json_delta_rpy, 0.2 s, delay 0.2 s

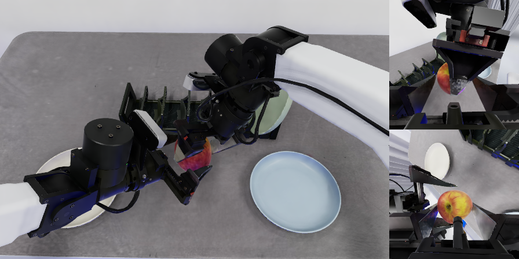R 278 5 165, -15 51 -85, 50 -70 -51, 75. L 277 11 168, 55 -72 -42, -79 -61 0, 85. Camera -21 0 622, 61 1 -79, 2 -100 0

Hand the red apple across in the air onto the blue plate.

{"right": {"grip": 0.40}, "left": {"position": {"x": -6.8, "y": 8.6, "z": 5.0}, "grip": 1.00}}
